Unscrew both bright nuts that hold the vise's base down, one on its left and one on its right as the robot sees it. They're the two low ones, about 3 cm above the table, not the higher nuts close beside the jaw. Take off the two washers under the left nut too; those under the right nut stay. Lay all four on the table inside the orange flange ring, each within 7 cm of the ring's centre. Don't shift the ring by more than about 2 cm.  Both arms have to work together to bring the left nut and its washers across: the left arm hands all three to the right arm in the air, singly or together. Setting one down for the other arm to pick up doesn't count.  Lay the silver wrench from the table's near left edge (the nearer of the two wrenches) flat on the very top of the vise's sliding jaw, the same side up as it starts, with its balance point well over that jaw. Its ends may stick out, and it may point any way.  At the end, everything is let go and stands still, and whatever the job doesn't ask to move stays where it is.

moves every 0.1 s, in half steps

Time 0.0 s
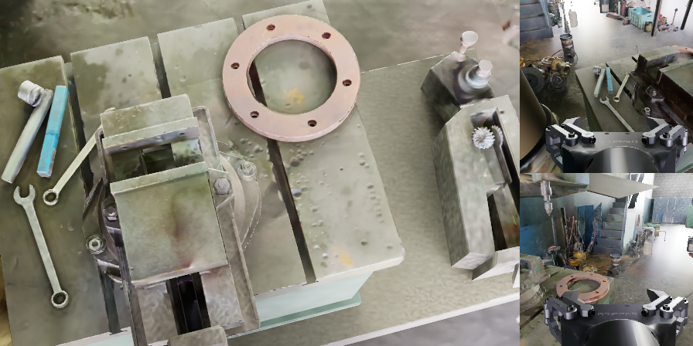C571 R604730333443524579581498559102e609746202 L385734278513559579598501483102e418701141

L501502504499502502500e495500503
L505508518499508508500e480500510
L510516539501518517500e461500523
L519524557500528525500e442500538
L528532570500536532500e425496551
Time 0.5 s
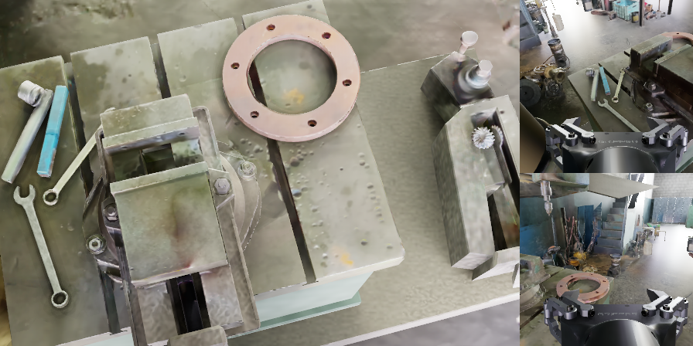C571 R604730333443524579581498559102e609746202 L388738287516562577593517467102e409701147

L539536582500546538500e416492565
L549540587500554544500e409488580
L563542590502562547500e407480592
L573546585502568551500e410470603
L578552576503574556500e417462612
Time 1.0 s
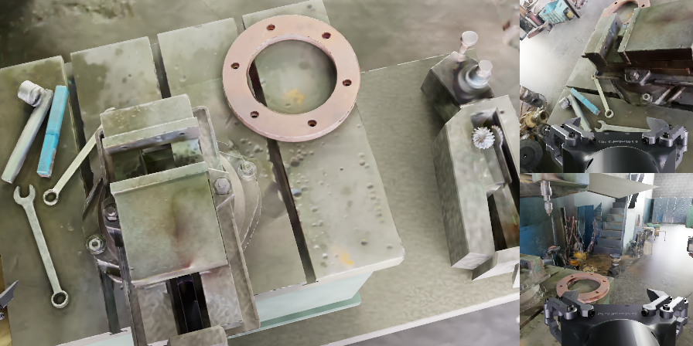C571 R604730333443524579581498559102e609746202 L403749310527571566545551427102e387695170

L583556561500578557500e427454621
L578560546500582559500e438446627
L566562530497584560500e452438629
L550564514494584559500e465432627
L533562502490582556500e479432624
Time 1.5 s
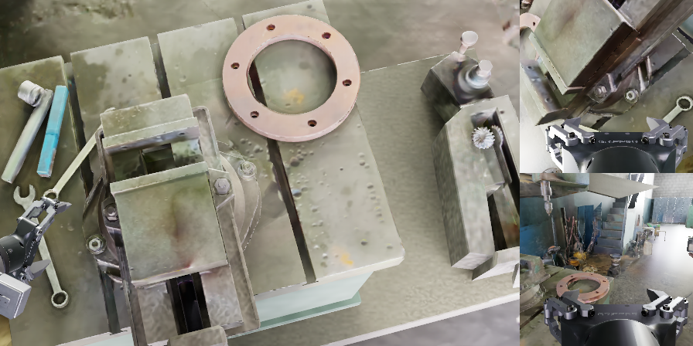C571 R604730333443524579581498559102e609746202 L421765319525587542452549427102e373680203

L509558492488576555500e493428613
L486546491489568553500e503428602
L476536490488560549500e511436590
L467526491488552542500e516444574
L466518493489542534500e516454560
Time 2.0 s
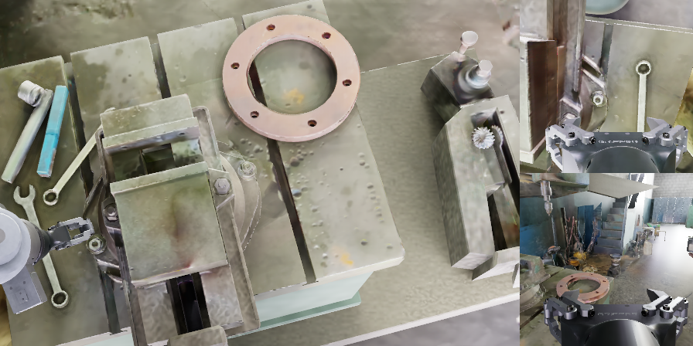C571 R604730333443524579581498559102e609746202 L417775317502597524406510467102e374664226

L470510496491528527500e514466542
L482504498495516515500e509482524
L492500499498506506500e504492508
L496500501
hold
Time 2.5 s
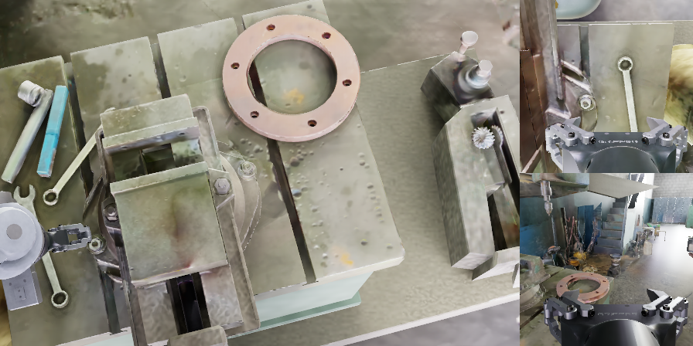C571 R604730333443524579581498559102e609746202 L413776316495598521403500477102e376660232

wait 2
R502500501501500498500e504498501
R503502505501498492500e514492502
R507504511499496485500e531482508
R511504518499494477500e549472512
R513504523500490468500e560460517
